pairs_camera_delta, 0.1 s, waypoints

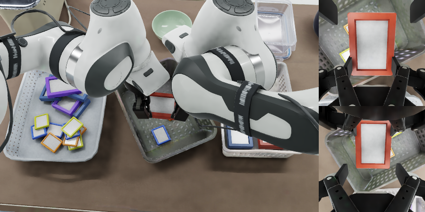R 41 -10 803, -23 45 86, 9 -87 48, 87. L -26 -5 830, 16 49 86, -10 87 -48, 66. Camera 858, -1 -48 -88

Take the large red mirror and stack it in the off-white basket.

R: position x=+2 y=-1 z=+2 rotation rx=-0.1 ry=+0.4 rz=+0.2 grip=+1 | L: position x=-3 y=+0 z=-2 rotation rx=+0.3 ry=-0.2 rz=-0.1 grip=-16
